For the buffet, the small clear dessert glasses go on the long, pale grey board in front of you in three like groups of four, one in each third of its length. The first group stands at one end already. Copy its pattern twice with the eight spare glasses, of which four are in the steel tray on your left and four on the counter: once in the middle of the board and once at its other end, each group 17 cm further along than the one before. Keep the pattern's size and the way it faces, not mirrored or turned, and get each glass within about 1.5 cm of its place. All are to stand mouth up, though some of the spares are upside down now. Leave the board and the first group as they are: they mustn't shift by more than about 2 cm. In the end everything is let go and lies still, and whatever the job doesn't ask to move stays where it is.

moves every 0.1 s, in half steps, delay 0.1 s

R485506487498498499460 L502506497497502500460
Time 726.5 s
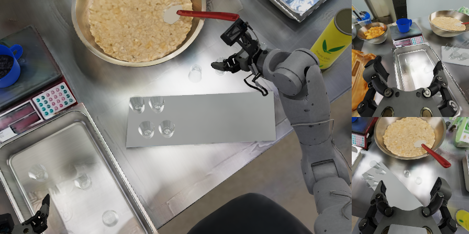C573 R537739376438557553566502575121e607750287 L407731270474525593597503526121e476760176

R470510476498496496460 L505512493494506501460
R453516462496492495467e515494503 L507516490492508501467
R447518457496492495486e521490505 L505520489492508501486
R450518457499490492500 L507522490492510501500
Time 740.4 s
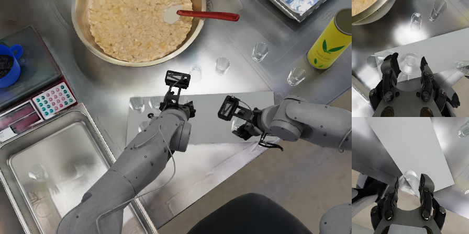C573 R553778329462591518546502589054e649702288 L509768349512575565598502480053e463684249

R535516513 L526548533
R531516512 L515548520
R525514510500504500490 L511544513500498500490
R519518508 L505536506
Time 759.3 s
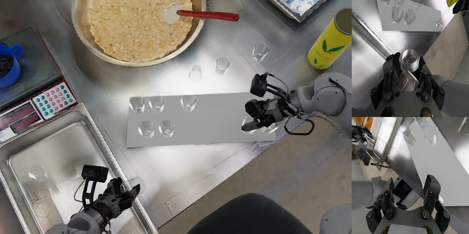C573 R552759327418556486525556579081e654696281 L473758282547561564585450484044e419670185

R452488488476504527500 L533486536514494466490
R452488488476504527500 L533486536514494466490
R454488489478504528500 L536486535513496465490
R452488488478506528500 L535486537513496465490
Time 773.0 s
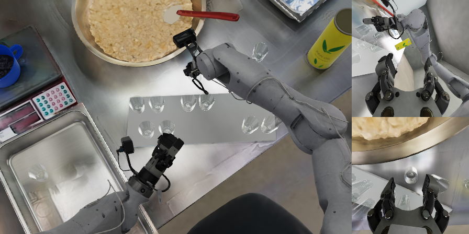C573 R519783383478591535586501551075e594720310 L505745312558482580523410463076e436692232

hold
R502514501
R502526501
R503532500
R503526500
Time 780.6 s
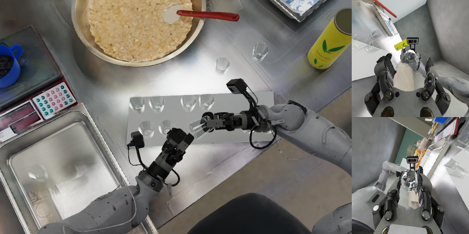C573 R522744322403481487477590537043e640735279 L512745317558482580523410463081e442692237

L526498511
L520500509
L516500509
L514500508
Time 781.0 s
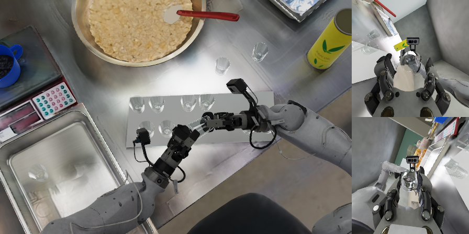C573 R522744322403481487477590537043e640735279 L516745319558482580523410463081e444693239

L514500508
L514500508
L514500505
L508500503
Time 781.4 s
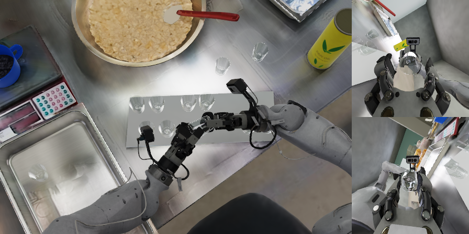C573 R522744322403481487477590537043e640735279 L519745321558482580523410463081e446693240

hold
hold
hold
L501500498500500500460
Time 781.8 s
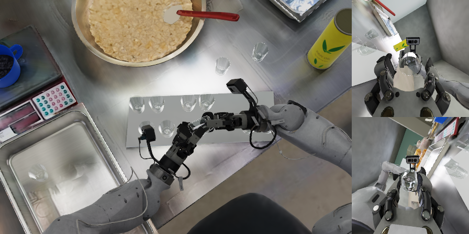C573 R522744322403481487477590537043e640735279 L519745321558482580523410463081e446694240

L501500498500500500460
L501500498500500500460
L501500498498500499460
L501500498498500499460
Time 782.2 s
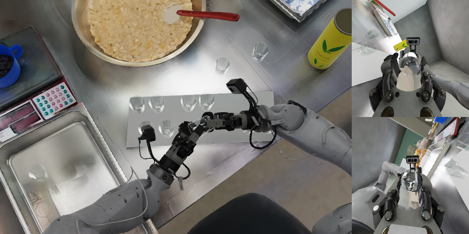C573 R522744322403481487477590537043e640735279 L519745321557482580523410463053e446694240

L501498498500500500460
R500500500500500500534
R500500500500500500534
R500500500500500500530
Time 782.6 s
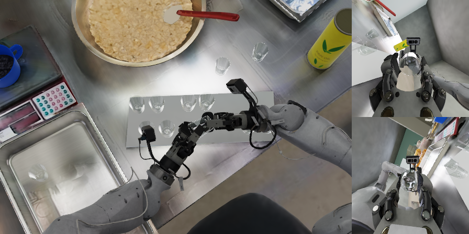C573 R522744322403481487477590537055e640735279 L519745321557482580523410464053e446694240

R500500500500500500511
hold
hold
hold
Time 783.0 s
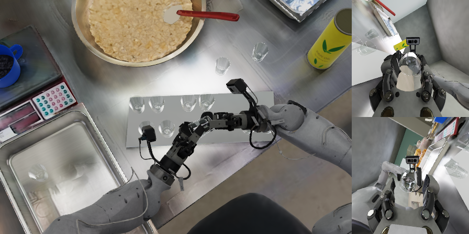C573 R522744322403481487477590537076e640734279 L520745321557482580523410464053e446693240

hold
R519500511
R537500521
R549506537502500494500 L489506495498502506490
R554512545505500489500 L481510489496504512490
R549516559513500482500 L486520495493504524490
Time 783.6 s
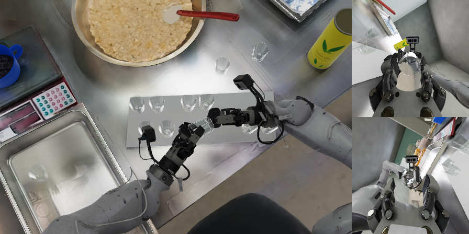C573 R529745326403483486479590537076e642732280 L519745320559484579525410464053e446692240

R541520563517500476500e496490517 L502526504489506534490
R531520566521500471500e488494521 L516526509489508536490
R523520568522500469500 L520524509489510536490
R515520565522500469500 L522526511488510538490
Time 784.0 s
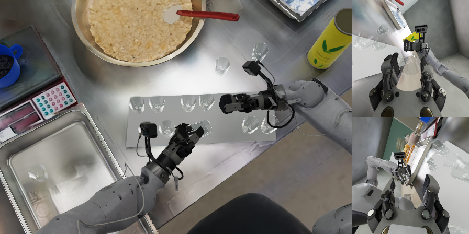C573 R536751337401504484495588548076e641729283 L519751321563505577544415469053e448683241

R510520561522500469500 L521524512489510536490
R507522556522498469500 L524524512489510536490
R504522557522498469500 L524524515491508537490
R502522556522498469500 L526522516491508537490
